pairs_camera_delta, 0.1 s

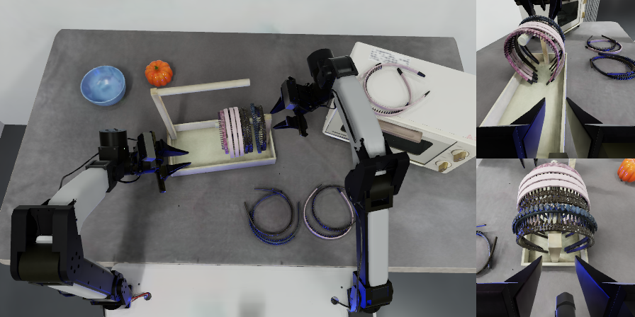R 101 -105 910, -65 36 67, -12 -92 38, 43. L -140 0 902, 89 -9 46, 25 92 -30, 27. Camera 929, -1 -38 -93

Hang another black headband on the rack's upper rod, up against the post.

R: position x=+13 y=+0 z=-25 rotation rx=-4.3 ry=+4.1 rz=+4.8 grip=+1 | L: position x=-24 y=+10 z=-3 rotation rx=-3.4 ry=-8.8 rz=+4.8 grip=+1
